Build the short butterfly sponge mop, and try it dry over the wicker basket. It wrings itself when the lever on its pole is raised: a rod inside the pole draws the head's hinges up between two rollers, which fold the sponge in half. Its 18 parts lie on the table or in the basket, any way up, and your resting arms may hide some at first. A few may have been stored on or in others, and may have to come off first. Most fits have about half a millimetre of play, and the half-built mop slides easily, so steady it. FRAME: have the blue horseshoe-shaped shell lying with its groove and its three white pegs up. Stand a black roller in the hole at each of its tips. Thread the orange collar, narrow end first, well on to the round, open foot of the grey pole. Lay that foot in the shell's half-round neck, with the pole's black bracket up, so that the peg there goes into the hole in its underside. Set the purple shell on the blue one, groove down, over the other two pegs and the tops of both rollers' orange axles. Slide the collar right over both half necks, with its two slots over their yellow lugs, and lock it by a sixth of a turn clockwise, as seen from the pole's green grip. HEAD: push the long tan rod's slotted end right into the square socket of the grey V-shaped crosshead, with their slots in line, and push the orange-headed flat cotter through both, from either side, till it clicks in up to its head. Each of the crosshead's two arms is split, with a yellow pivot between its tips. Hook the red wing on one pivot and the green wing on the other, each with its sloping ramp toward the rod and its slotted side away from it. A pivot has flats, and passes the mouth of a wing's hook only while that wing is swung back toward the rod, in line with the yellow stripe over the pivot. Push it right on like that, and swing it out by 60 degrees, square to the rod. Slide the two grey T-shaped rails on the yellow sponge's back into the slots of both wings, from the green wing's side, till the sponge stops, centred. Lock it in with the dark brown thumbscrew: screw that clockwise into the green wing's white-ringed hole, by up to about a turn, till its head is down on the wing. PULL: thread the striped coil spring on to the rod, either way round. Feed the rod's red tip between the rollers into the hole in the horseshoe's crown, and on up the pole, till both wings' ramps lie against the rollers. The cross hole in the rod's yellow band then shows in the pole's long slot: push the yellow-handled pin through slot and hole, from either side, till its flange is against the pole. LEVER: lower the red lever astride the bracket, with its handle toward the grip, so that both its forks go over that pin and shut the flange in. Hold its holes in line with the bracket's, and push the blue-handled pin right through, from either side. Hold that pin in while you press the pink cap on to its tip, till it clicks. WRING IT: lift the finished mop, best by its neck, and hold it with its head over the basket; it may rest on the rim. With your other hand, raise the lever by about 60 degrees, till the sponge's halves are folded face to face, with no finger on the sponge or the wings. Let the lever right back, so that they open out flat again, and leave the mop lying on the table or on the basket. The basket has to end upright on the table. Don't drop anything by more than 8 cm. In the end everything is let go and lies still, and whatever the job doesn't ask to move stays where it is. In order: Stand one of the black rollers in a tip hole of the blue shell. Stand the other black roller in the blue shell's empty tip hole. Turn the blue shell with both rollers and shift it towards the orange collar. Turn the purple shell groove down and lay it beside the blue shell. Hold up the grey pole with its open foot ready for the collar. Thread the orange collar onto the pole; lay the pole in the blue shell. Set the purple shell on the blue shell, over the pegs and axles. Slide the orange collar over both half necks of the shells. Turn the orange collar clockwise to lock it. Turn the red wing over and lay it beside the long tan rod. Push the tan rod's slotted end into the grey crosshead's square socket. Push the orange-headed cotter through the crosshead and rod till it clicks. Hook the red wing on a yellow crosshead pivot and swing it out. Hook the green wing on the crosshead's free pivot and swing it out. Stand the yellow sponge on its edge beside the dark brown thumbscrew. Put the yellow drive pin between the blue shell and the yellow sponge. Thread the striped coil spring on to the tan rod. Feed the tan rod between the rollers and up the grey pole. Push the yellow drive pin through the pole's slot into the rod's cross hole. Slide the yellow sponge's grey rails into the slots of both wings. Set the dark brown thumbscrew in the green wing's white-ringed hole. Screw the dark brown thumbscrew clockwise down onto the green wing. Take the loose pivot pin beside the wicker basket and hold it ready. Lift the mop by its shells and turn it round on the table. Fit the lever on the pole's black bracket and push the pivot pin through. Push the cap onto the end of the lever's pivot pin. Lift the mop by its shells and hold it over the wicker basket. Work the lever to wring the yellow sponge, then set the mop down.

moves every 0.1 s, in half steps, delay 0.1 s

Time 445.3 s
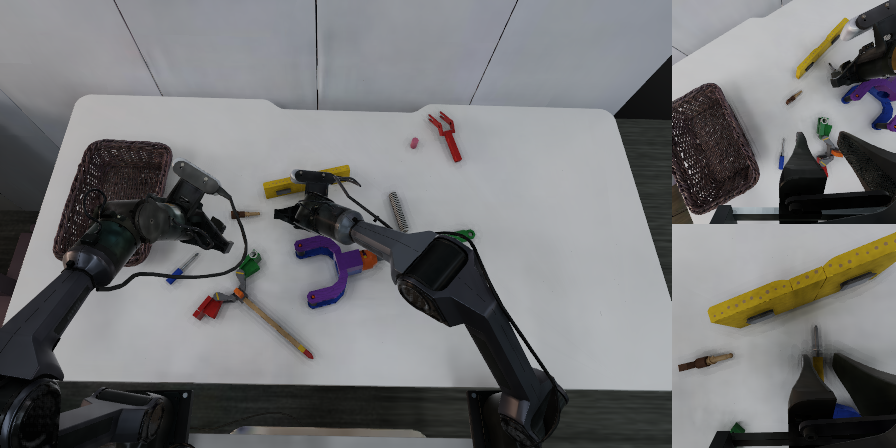C566 R493722351493592539599510497033 L448682328519588543580511441047

R501458481 L522482451520576538500
R503476487 L522492449517578541500
R504490491 L524500448515578542500
R506494492 L522504449514578540500
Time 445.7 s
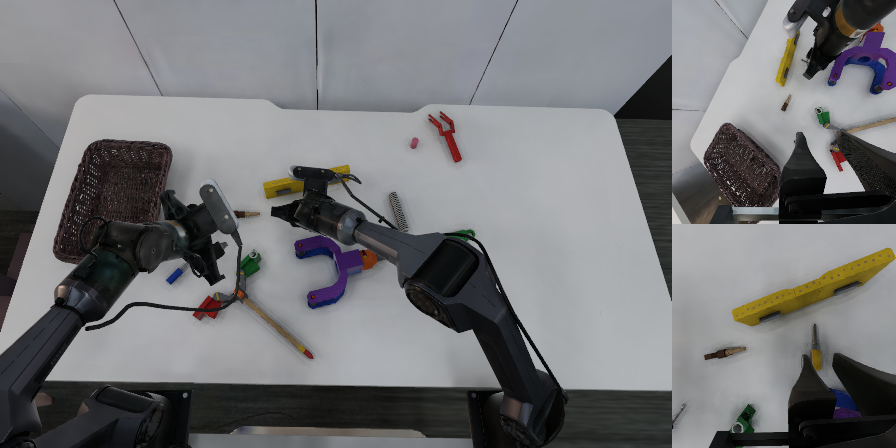C566 R492718349491591540599511497033 L451679321520587545548532418047

R505494495 L520512449510578541500
R505494495 L521518451509578541500
R503494495 L521550451494576541500
R501494496 L517580454482574544500
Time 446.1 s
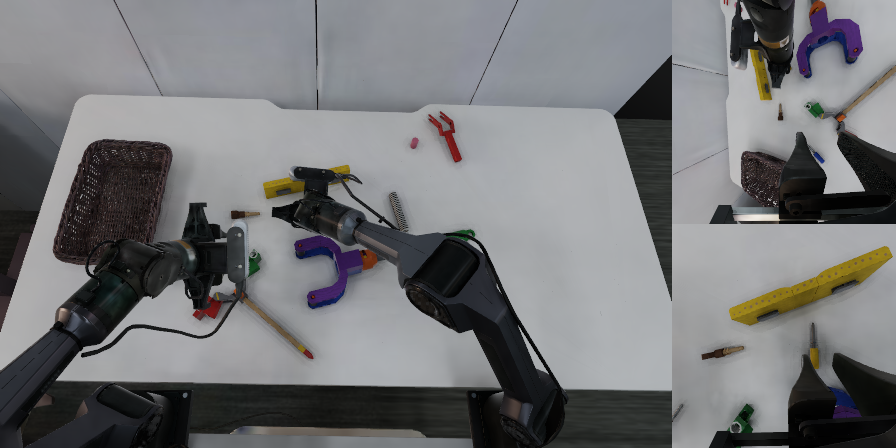C566 R492717349492592539599510497033 L454681313520588543499544410047

L512614458466566544500
L508636461456560544500
L505644462452554545500
L505642464449550544500
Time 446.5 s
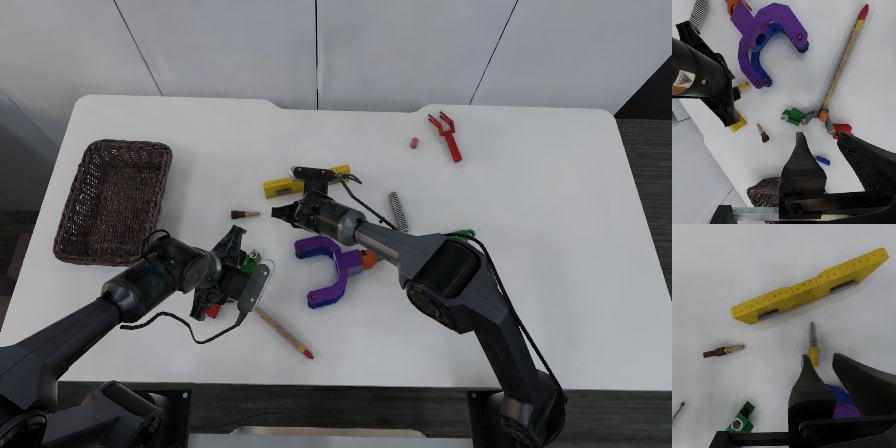C566 R492717348493592539599510497033 L456701305508598516453518414047

L503590479466532529500
L502544491483516515500
L499512496493506506500
L497504497497502505500
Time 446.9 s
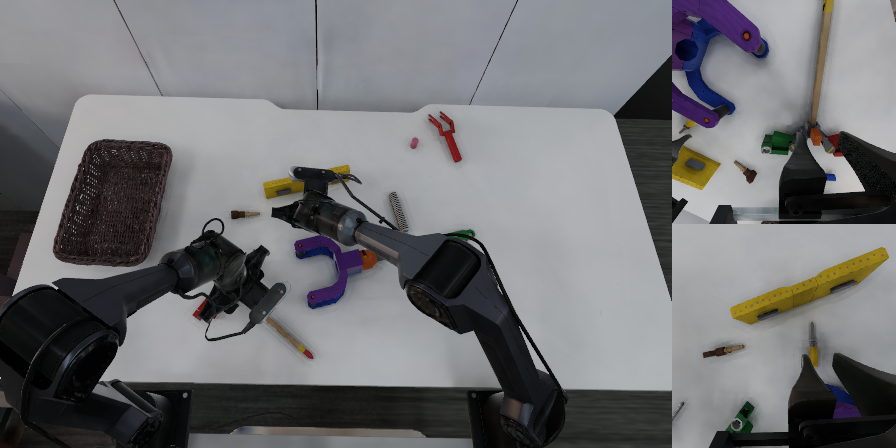C566 R492717348493592539599509497033 L457712303499600503440502420047

L497504497
L497504497
L497504497
L498502499
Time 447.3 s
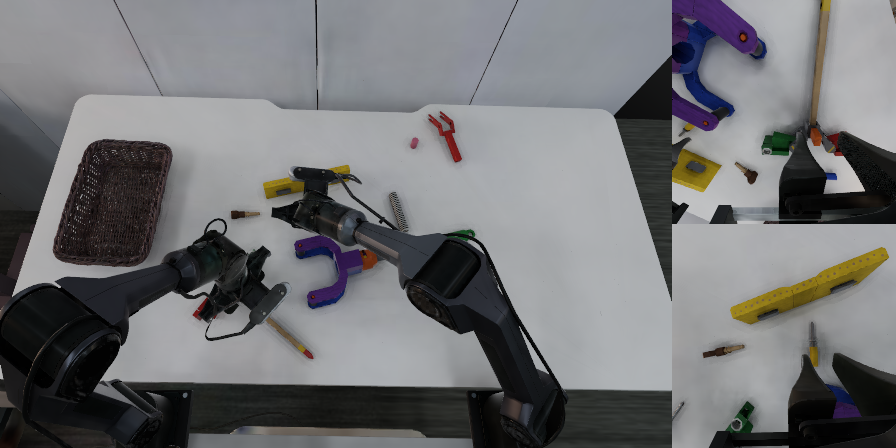C566 R492717348493592539599509497033 L457712303497600503439501421047

hold
hold
hold
hold
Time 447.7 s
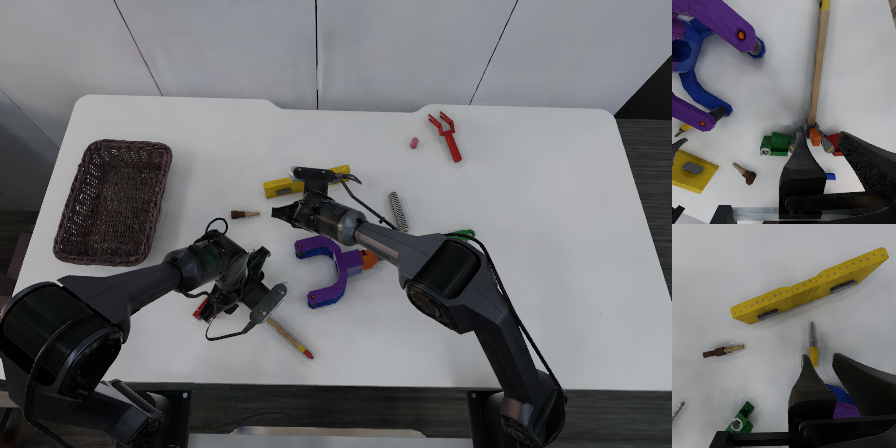C566 R492717348493592539599509497033 L457712303497600502440500420047

L498522499498500499500
L496540499
L496546501
L496544501
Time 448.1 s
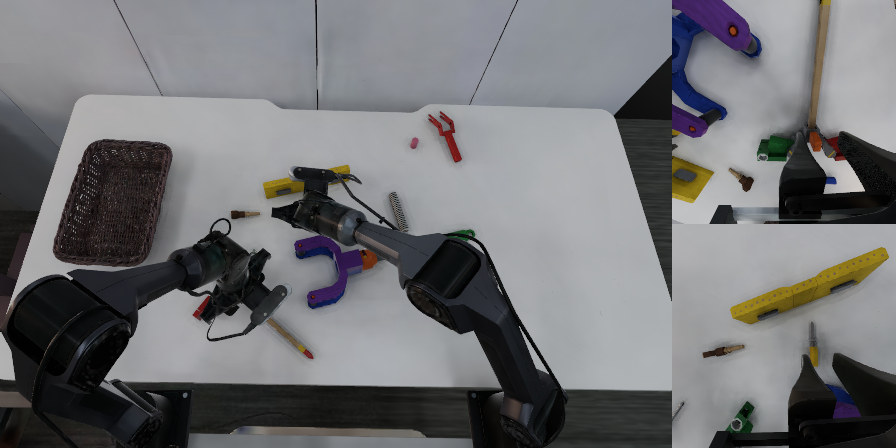C566 R492717348493592539599509497033 L456716302496600500440498420047

L496536499
L496532499
L496524499
L496520499
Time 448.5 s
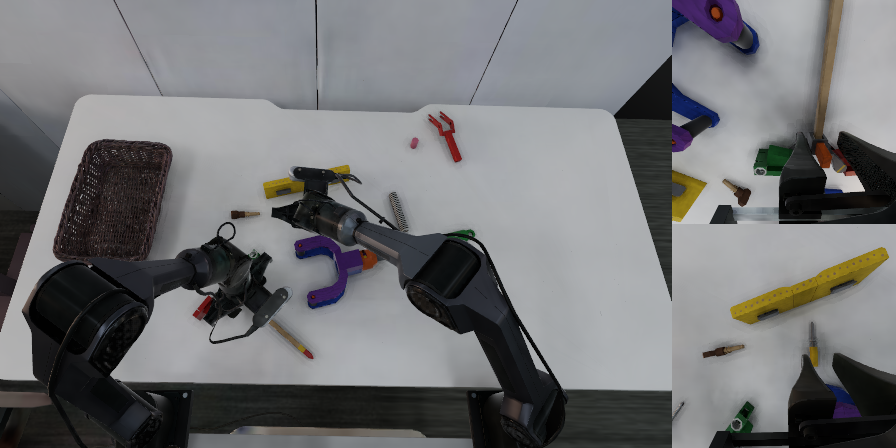C566 R492717348493592539599509497033 L456721303497600501440499420047

L495518497
L495520497
L495522497
L495520497
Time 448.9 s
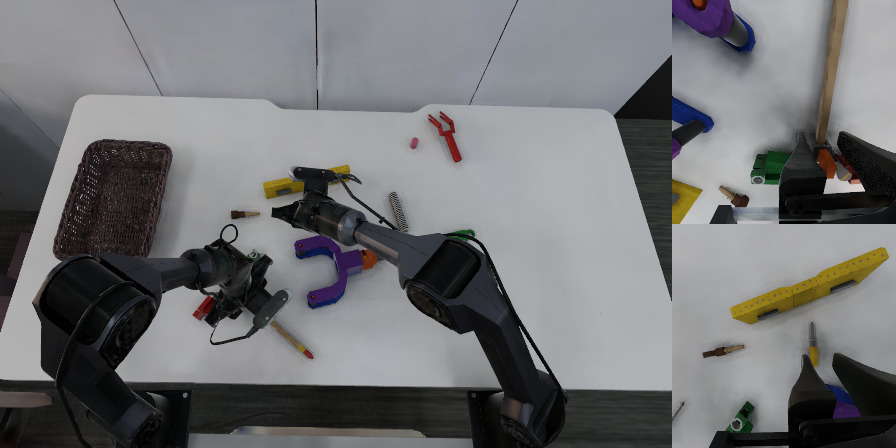C566 R492717348493592539599509497033 L456724303497600500439498421047

L495514497
L495508497
L495504497
L495504497
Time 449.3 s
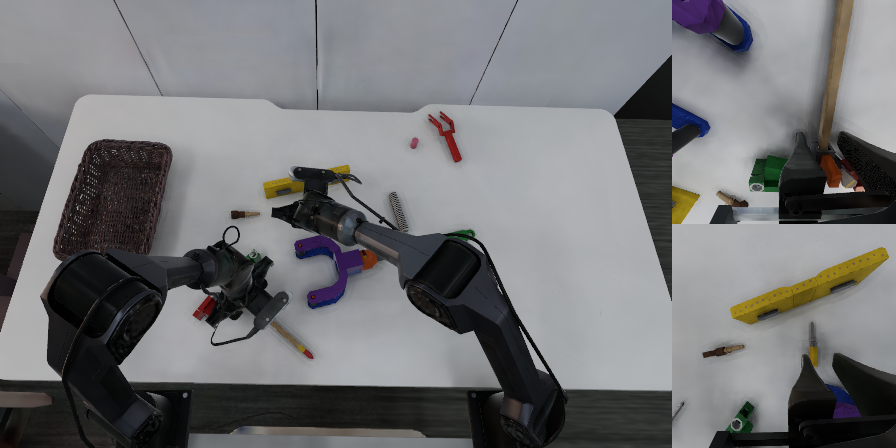C566 R492717348493592539599509497033 L456726303497600501439499421047

L496502499
hold
hold
hold
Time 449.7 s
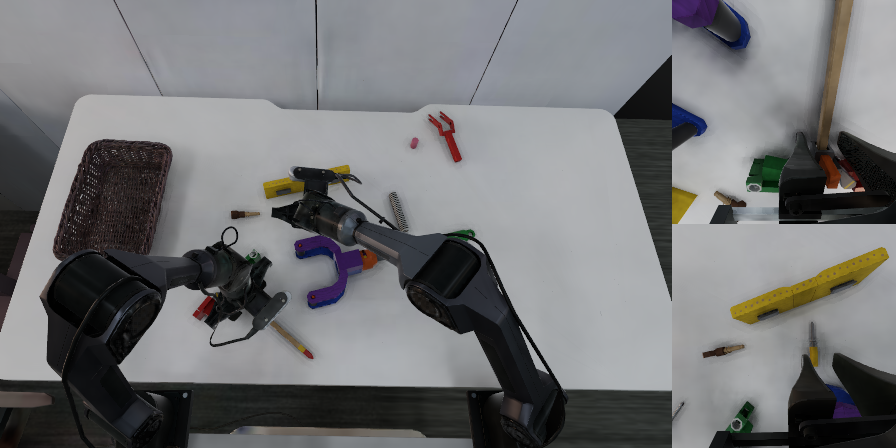C566 R492717348493592539599509497033 L456726302497600501439499420047

L500500500498502500460
L500500500498502500460
L500500500500500500470
L500500502500500500481
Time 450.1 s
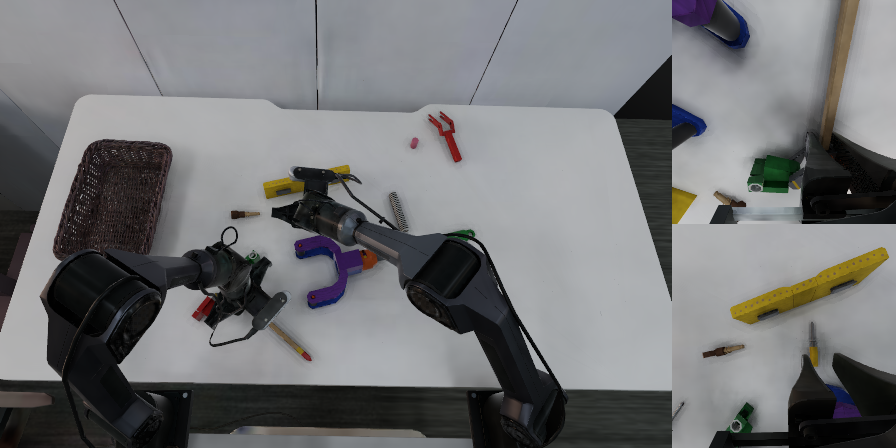C566 R492717348493592539599509497033 L456726302497600501439499421020

L502500501500500500481
L502500500500500500481
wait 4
L500476502
L500452502
L500426502
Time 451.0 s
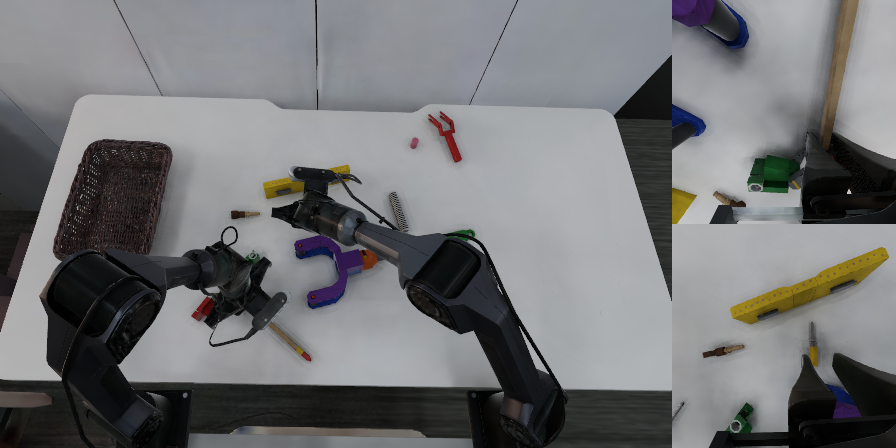C566 R492717348493592539599509497033 L455725302496600500439498421020

L503408503
L508416506501474498490
L511428510501450496490
L512450514500428494490
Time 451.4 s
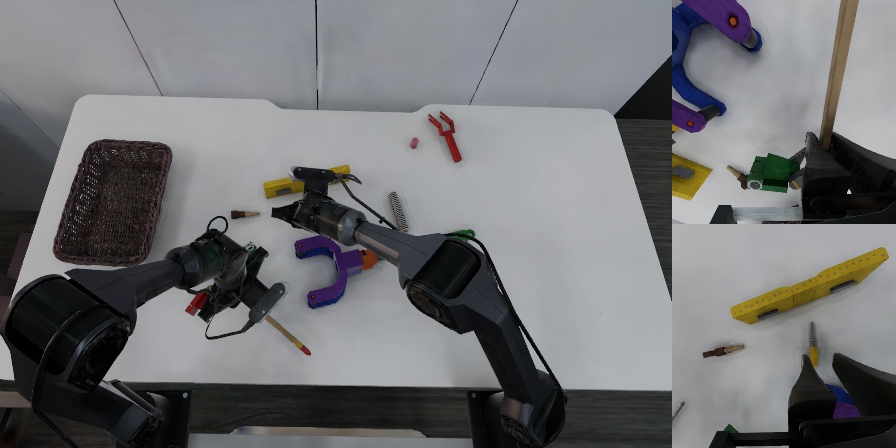C566 R492717348493592539599509497033 L455713303496600500444498417020

L514468515500418494490
L515480517502414493490
L515486519502412493490
L515490519500412494490
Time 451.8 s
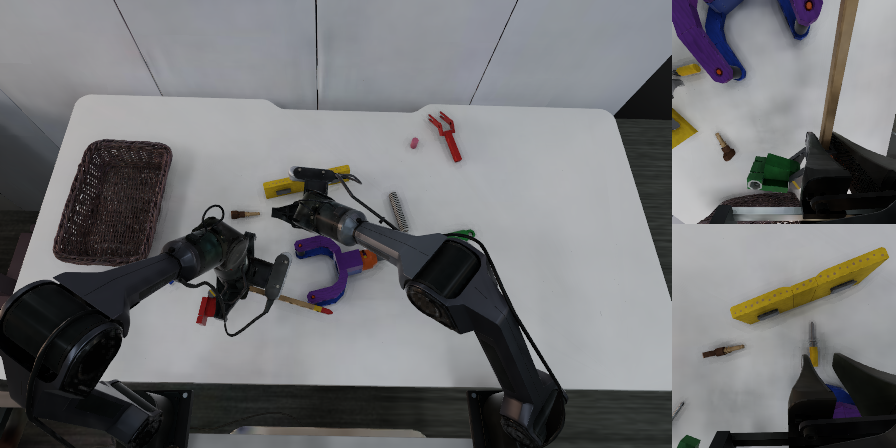C566 R492717348493592539599509497033 L458709306498600500483500401020

L515492517499412494490
L511494512499440494490
L507494504499468496490
L506494500500488498490
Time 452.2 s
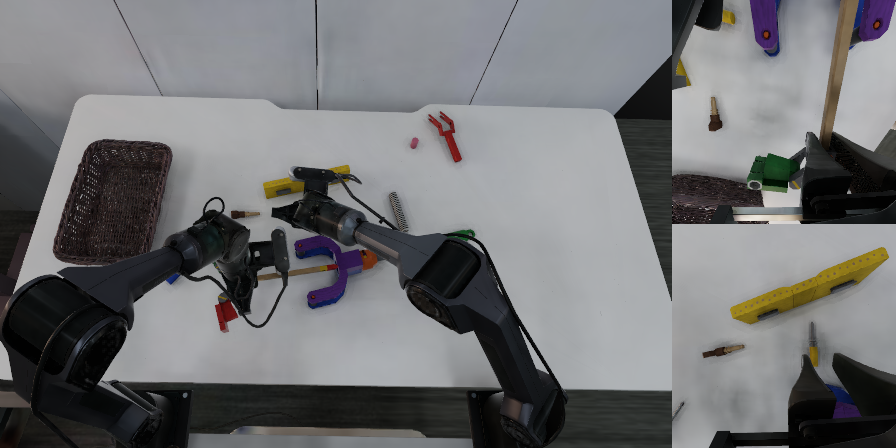C566 R492717348493592539599509497033 L460709308499600500523500403021

L504494501500494498490
L504494501
L505494503
L504494501
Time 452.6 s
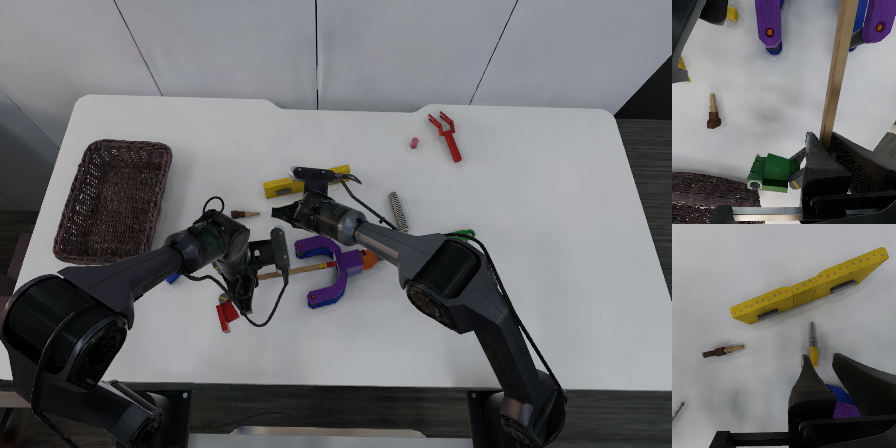C566 R492717348493592539599509497033 L460709308500600499526500403021

L504496501
hold
hold
hold
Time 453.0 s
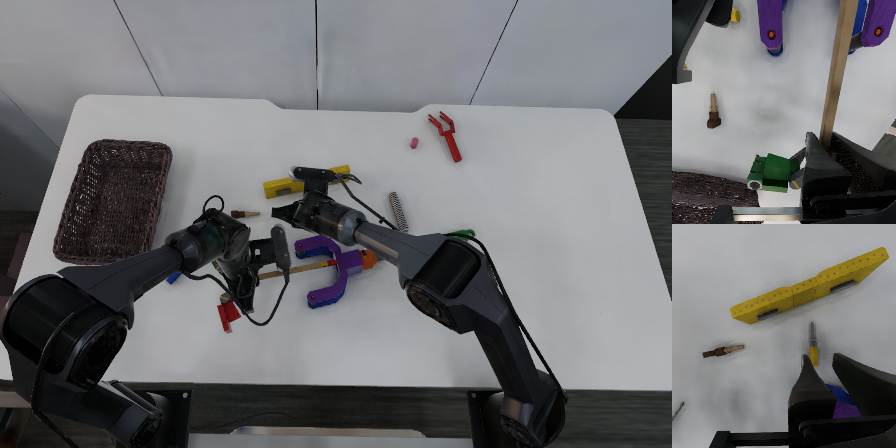C566 R492717348493592539599509497033 L461708308500600499527499404021

hold
R530498505502496500500
R560498507505490497500
R568496514508488498500
R574492522510486499500
R574490524512484499500
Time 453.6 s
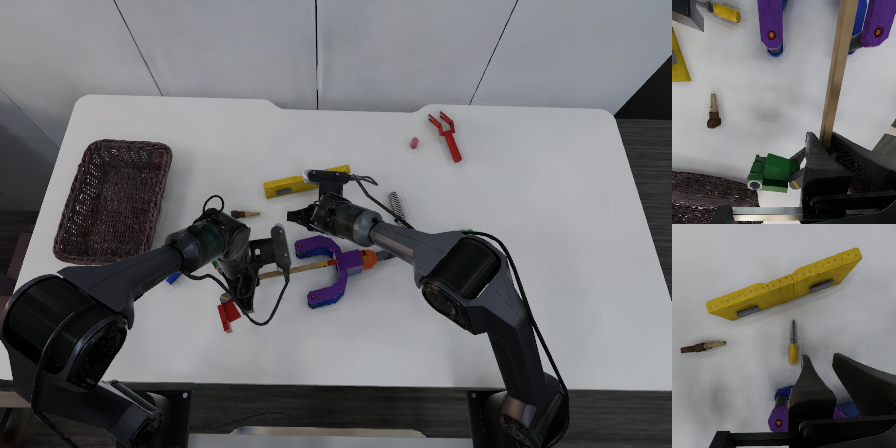C566 R502717347494592539600507500033 L461708308500600499527499404021

R567488520510482499500
R569490519510482499506
R571490521510482499506
R567490518510482499500
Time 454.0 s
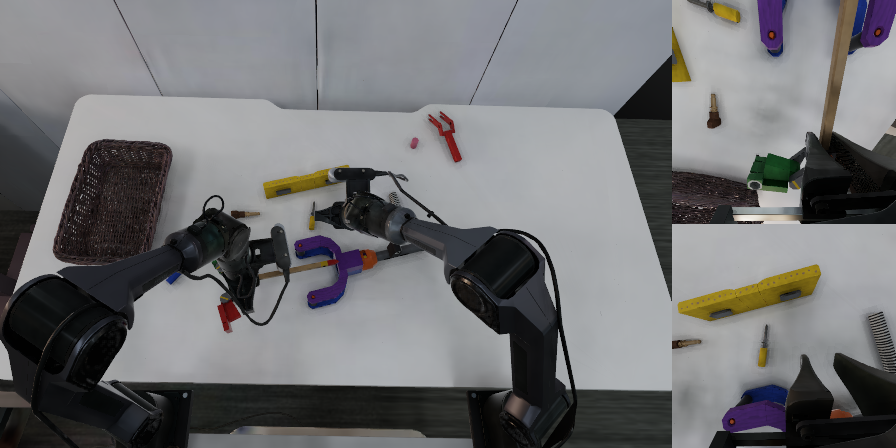C566 R515716350492591542600506507037 L461708308500600499527499404021

R569490519512482499500
R569490517512482499500
R564490517510482499500
R541492514508486500500
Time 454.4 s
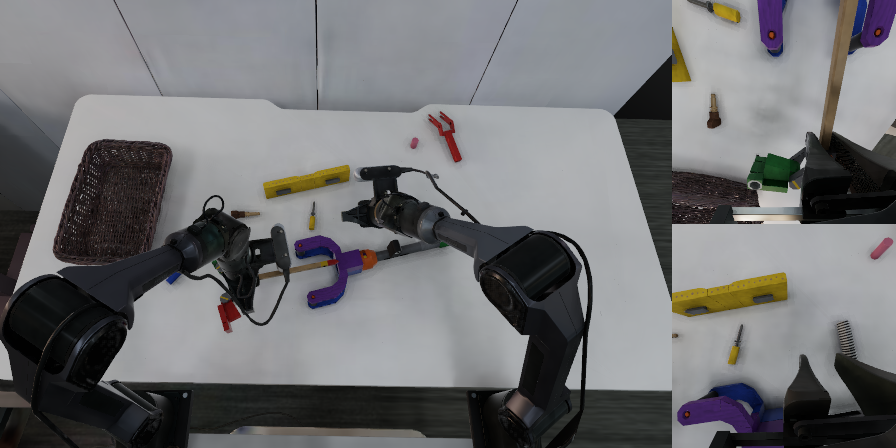C566 R528715352490589545599504515038 L461708308500600499527499404021

R532492512506488500505
R528494511506490500505
R525494510506488500500
R523496511506492500500
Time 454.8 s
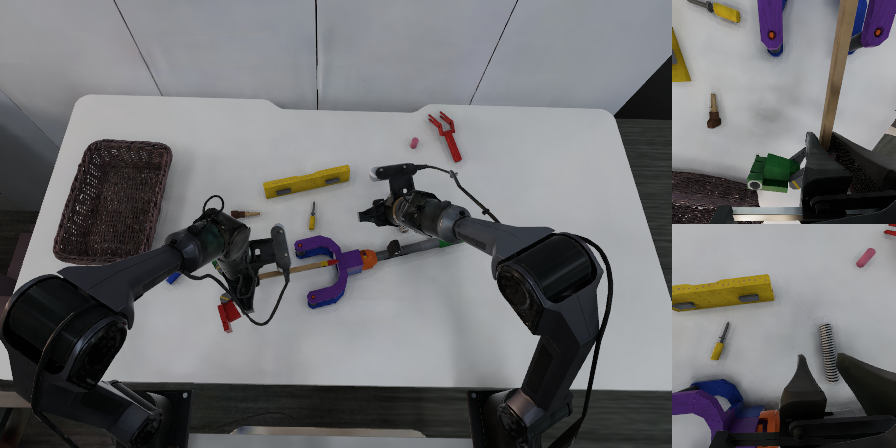C566 R535714353488588546598503520043 L461708308500600499527499404021

R519496510506492500500
R515494509504492501500
R513494509504492501500
R513494509504494501500
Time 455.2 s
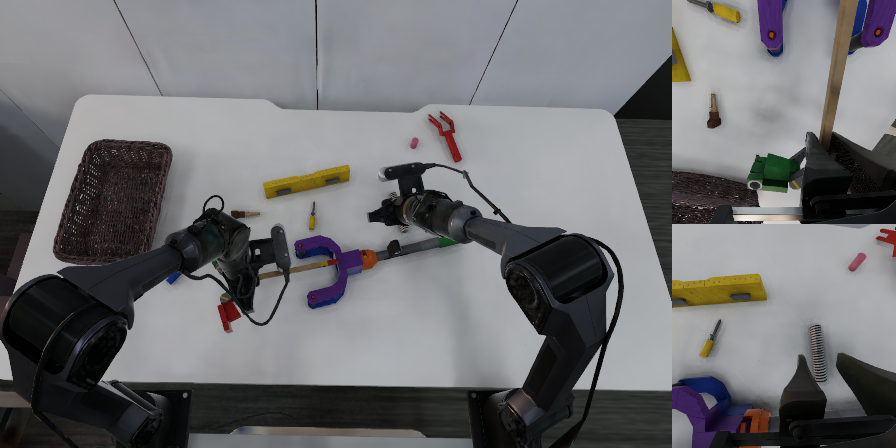C566 R540713354488588547597501523043 L461708308500600499527499404021

R512496507503496503500
R510496506
R503498505
R497498505
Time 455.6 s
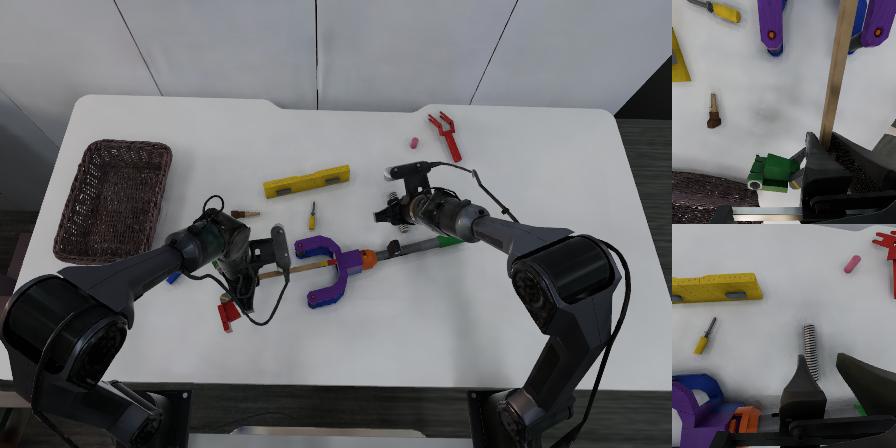C566 R542713354487587547597501525043 L461708308500600499527499404021

R495498505
R495498505
R495498505
R495498503
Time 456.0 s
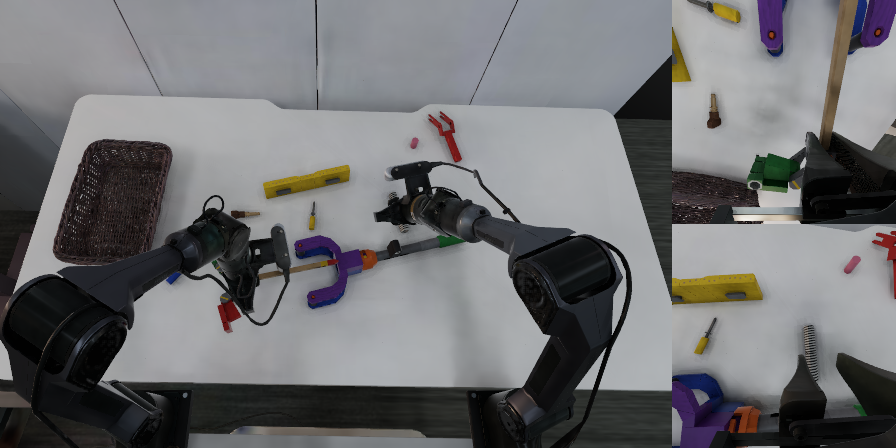C566 R542713354487587547597501525043 L461708308500600499527499404020

hold
hold
hold
hold
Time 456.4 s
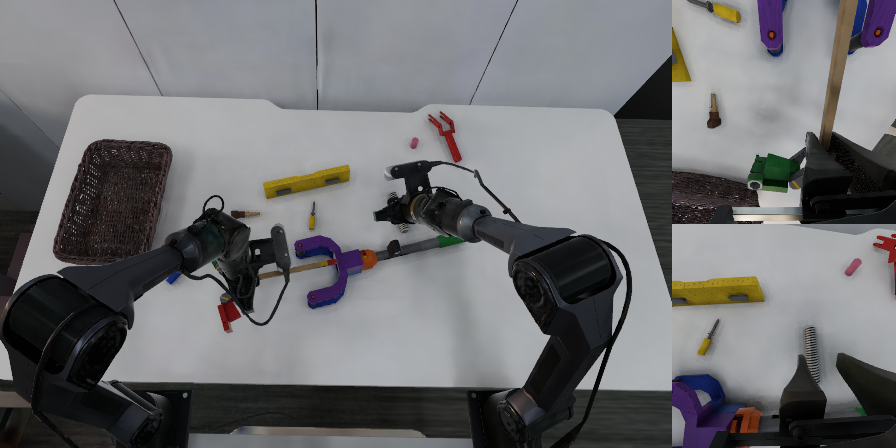C566 R542713355486587548597502526043 L461708308500600499527499404020

R498522509
R498538517
R499544519
R497540521
R495530522
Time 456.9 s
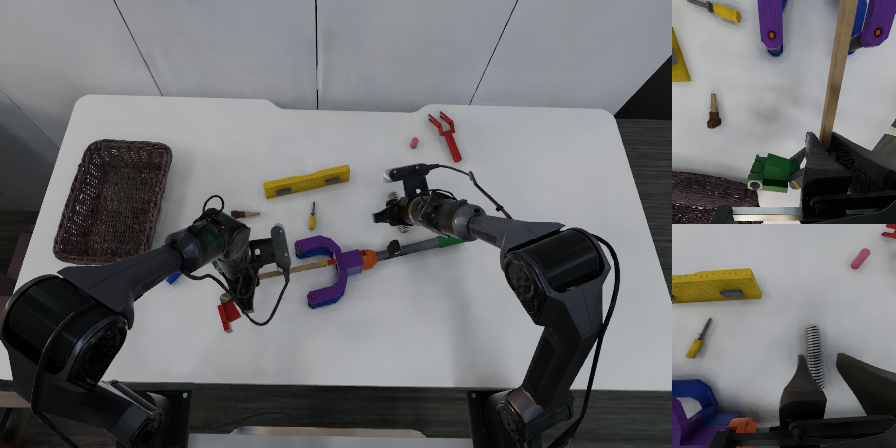C566 R542718356486587547597502525043 L461708308500600499527499404020

R493524522
R496518517
R496516516
R498516515
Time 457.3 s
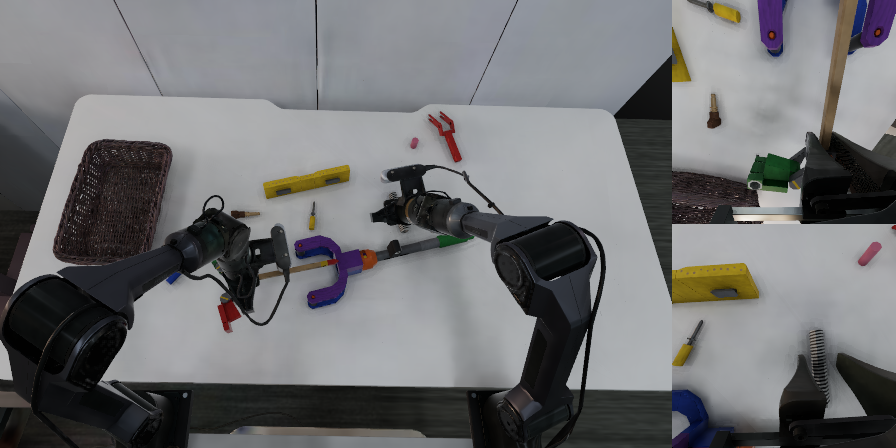C566 R541722358485587547597502525043 L461708308500600499527499404020

R496516516
R498516515
R498516515
R499512513
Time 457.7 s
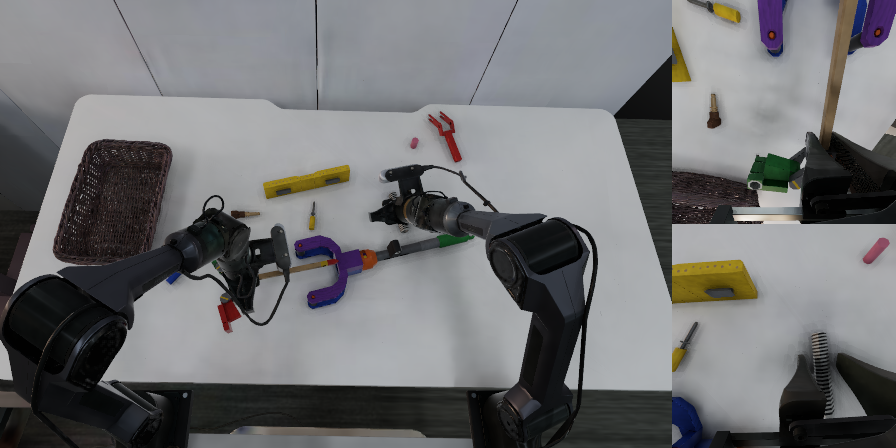C566 R541724359485587547597502525043 L461708308500600499527499404020

R500506508
R500502506
R500502506
R500502506
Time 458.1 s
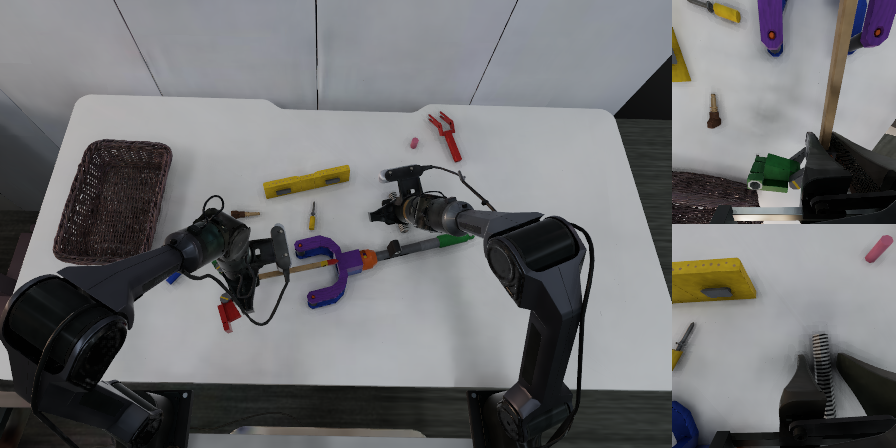C566 R541725360485587547597502525043 L461708308500600499527499404020

R500502506
R500502506
R499502504
hold
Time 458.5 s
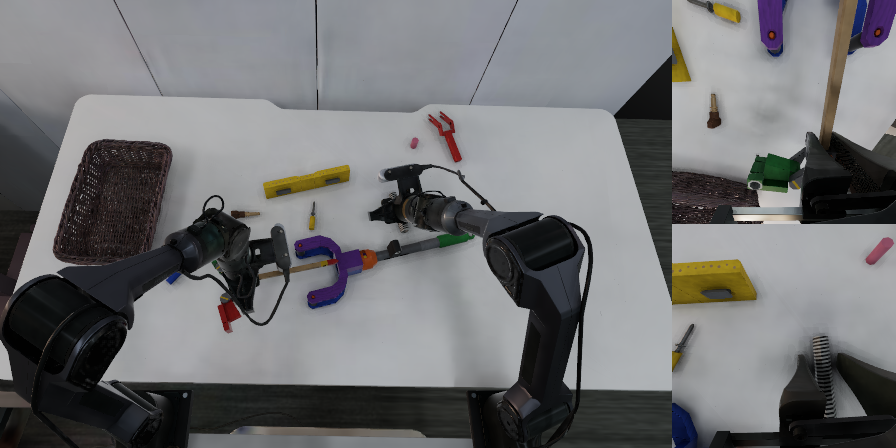C566 R540725361485587548597502526043 L461708308500600499527499404020

hold
hold
R502500500500500498460
R502500500500500498460
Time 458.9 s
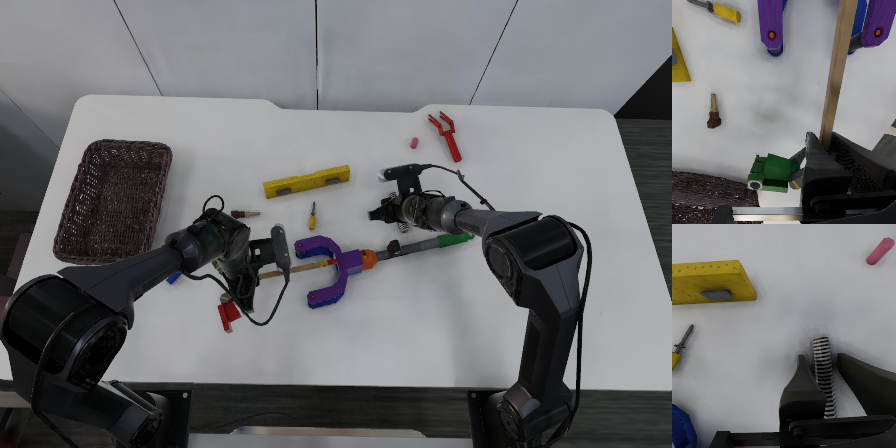C566 R540725361485587548597502526036 L461708308500600499527499404020

R502500500500500498472
R502500500500500498483
R502500500500502500484
R502500500500502500484
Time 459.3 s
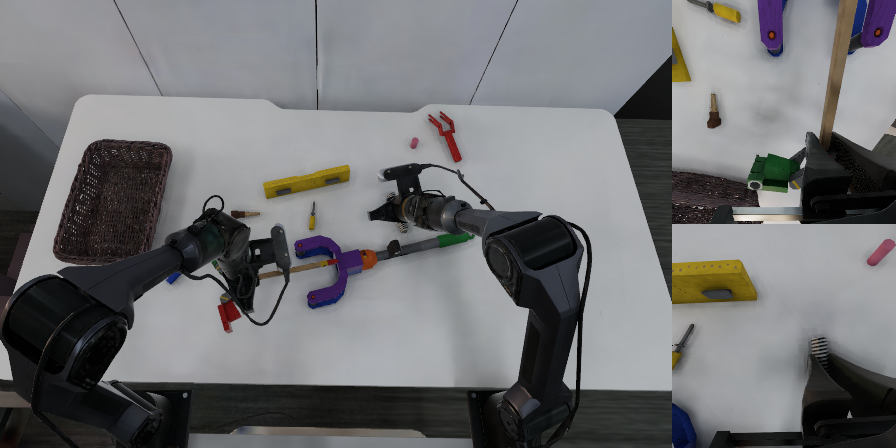C566 R540725361485587548596502527017 L461708308500600499527499404020

hold
hold
hold
hold
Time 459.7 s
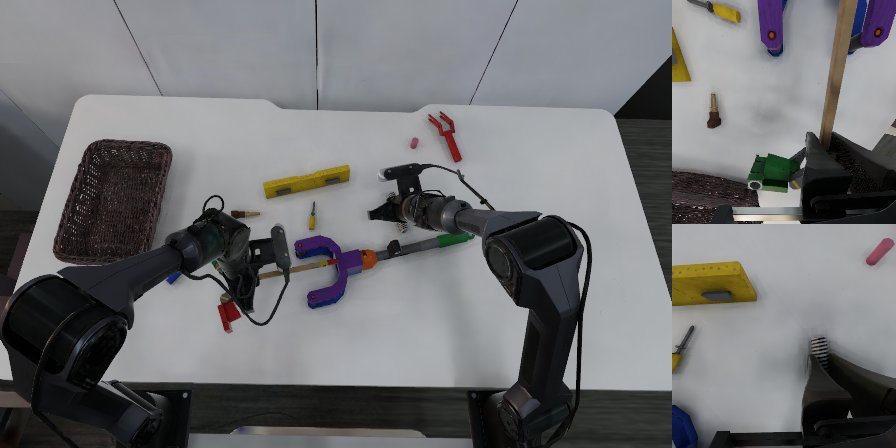C566 R540725361485586548597502526017 L461708308500600499527499404020

R500474500508476492490
R500450498515454486490
R491414488523456502490
R482388480527468526490
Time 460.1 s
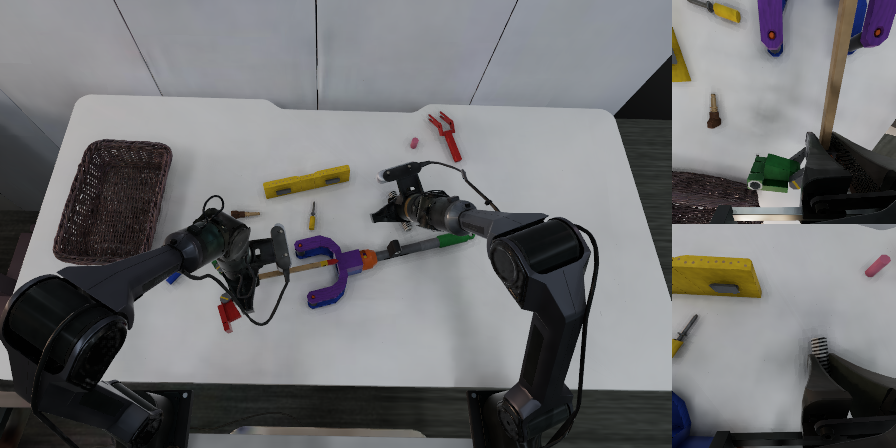C566 R541720361482585550591495541017 L461708308500600499527499404020

R471380466534460520490
R465378459544446501490
R461404452548442488490
R456426449546444488490
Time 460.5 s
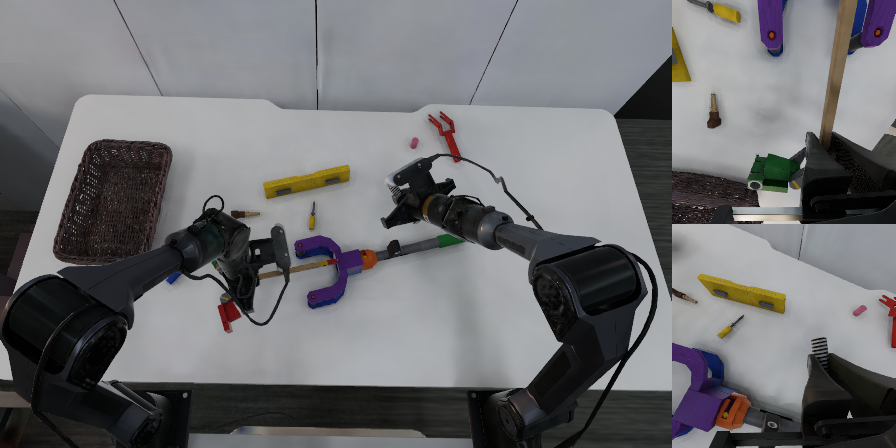C566 R539704356466575557581492558017 L461708308500600499527499404020

R455458445542448487490
R454474444540452486490
R454482444545448482490
R455482445553444480490
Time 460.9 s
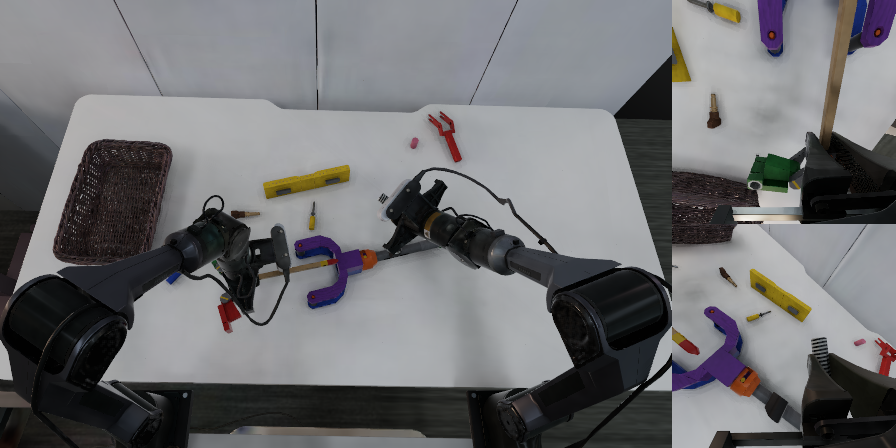C566 R532698347455567560558471576017 L461708308500600499527499404020

R457482445559444479490
R457480445563444480490
R457486445564446477490
R456496443564448475490
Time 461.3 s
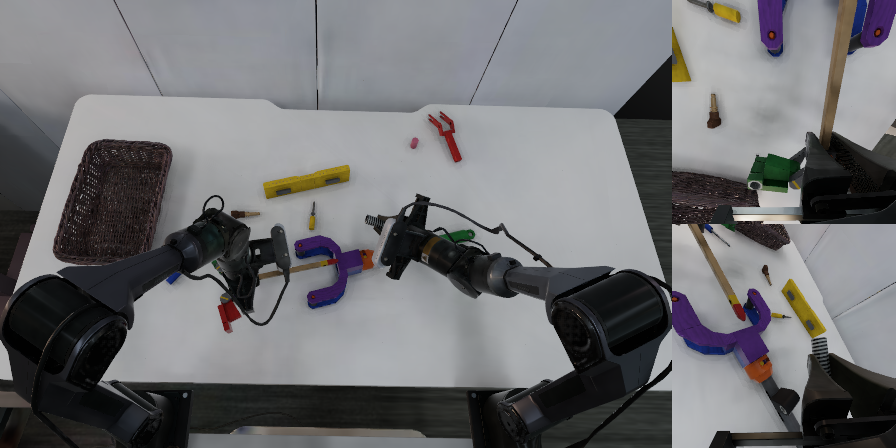C566 R526697338443556560525442578017 L461708308500600499527499404020

R458520441560450470490
R460534442559452466490
R462538456545466476490
R465536470531480486490
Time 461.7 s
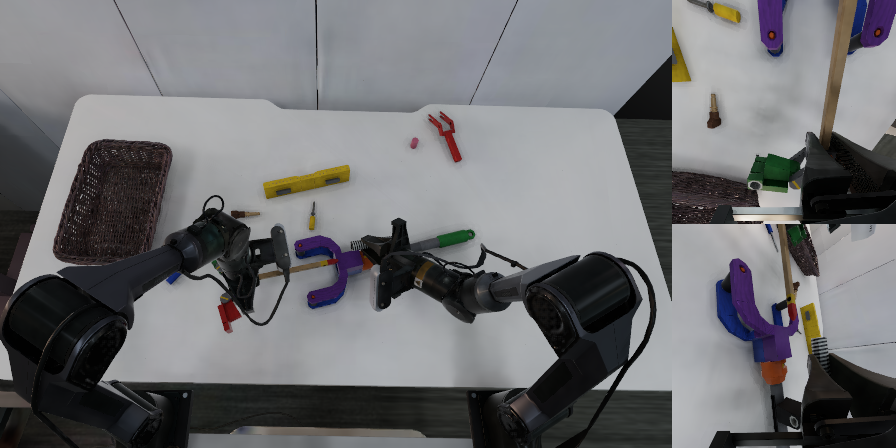C566 R518701328434549557491419559017 L461708308500600499527499404020

R478518487517492496490
R491504496508498500490
R498496500
R500494500
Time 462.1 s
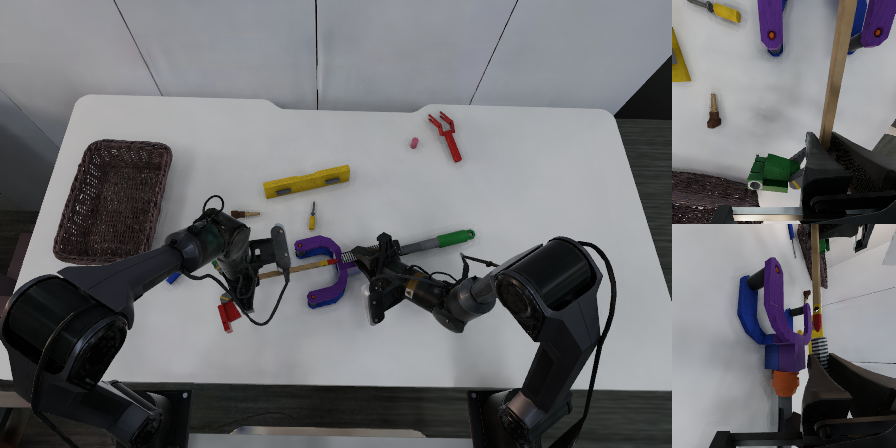C566 R514705325432547556483415550017 L461708308500600499527499404020

R500494500
R500494500
hold
hold
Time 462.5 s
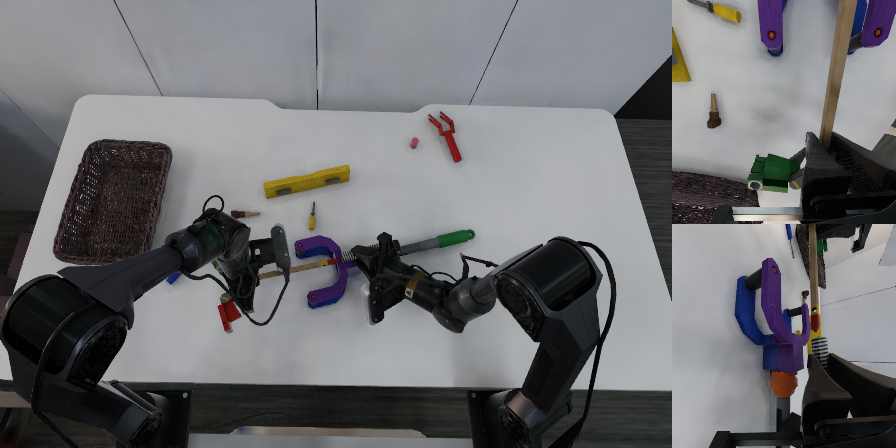C566 R514705326432546557484415549017 L461708308500600499527499404020

hold
hold
hold
hold
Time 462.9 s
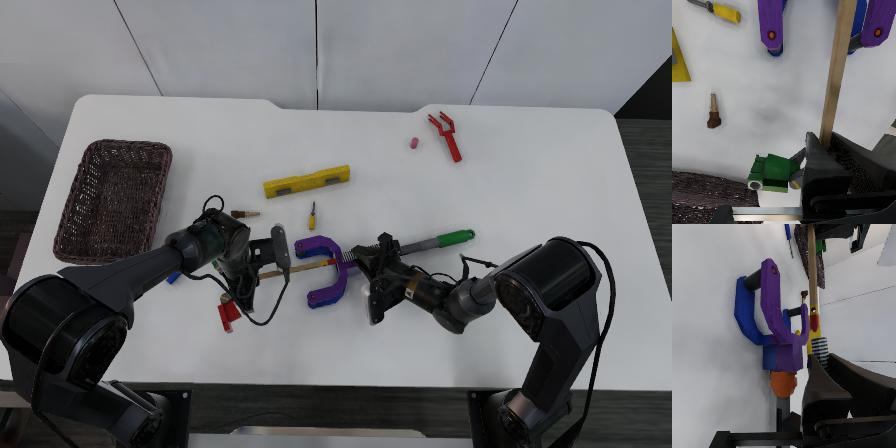C566 R514705326432546557484414549017 L461708308500600499527499404020

R497504497499504504490
R494508493498506509490
R494508493496506509490
R495504497498504507490
R498500500499504504490
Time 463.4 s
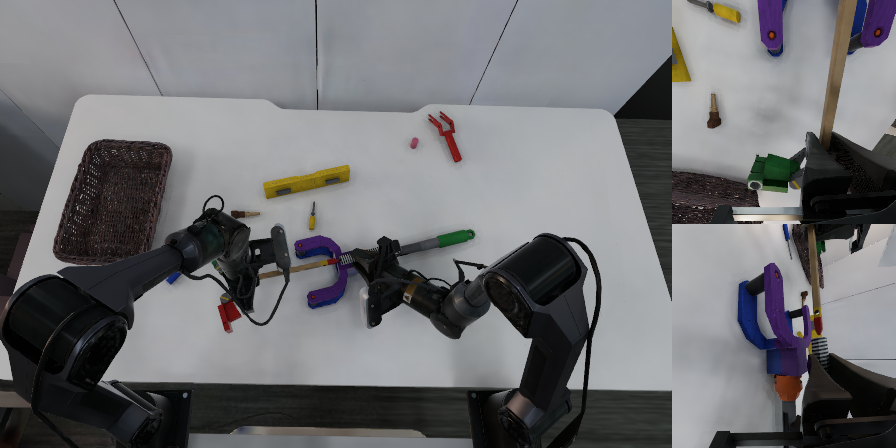C566 R513706324432544558488414550017 L461708308500600499527499404020

hold
hold
hold
hold
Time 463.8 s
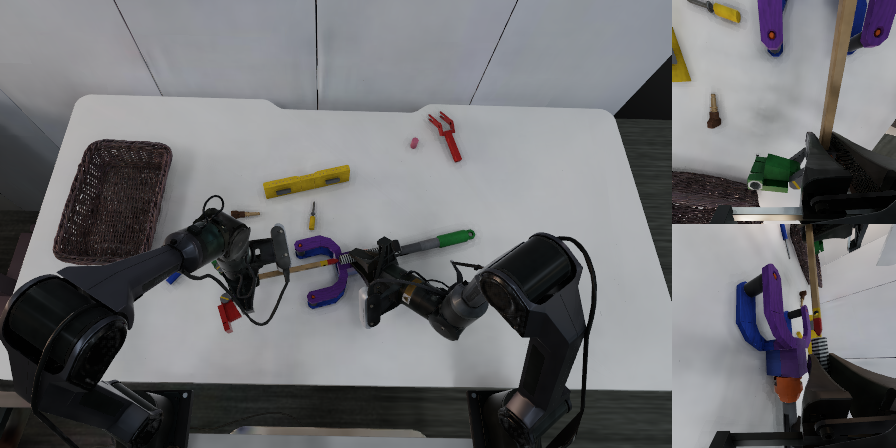C566 R513706325432543559489414550017 L461708308500600499527499404020

hold
hold
R498500500
R496500499500498502490
R494500500
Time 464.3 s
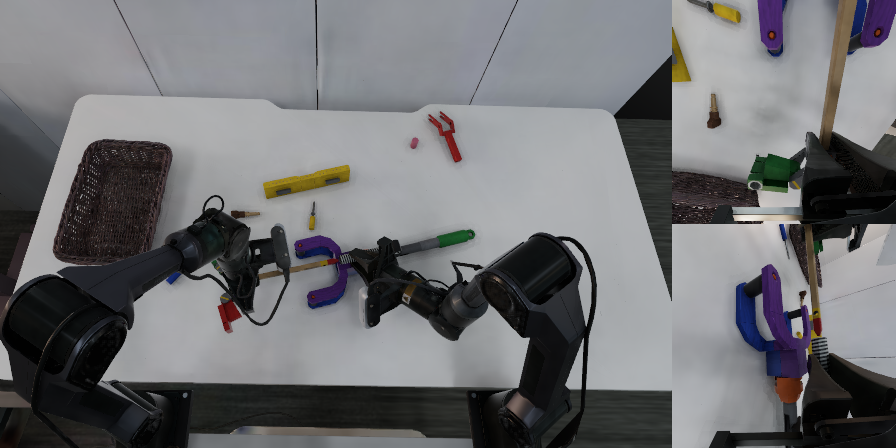C566 R513706324432543559490414551017 L461708308500600499527499404020

R492498500
R490496501
R488496501
R484496502
